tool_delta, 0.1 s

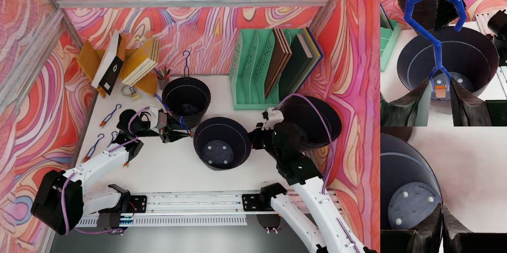R 238 659 349, -26 47 85, 96 19 19, 1. L -15 590 325, 100 -7 0, 1 13 -99, 23. Camera 849, -1 86 50, 100 1 0

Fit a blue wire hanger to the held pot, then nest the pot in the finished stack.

R495501501500499500499 L494499500501498497477
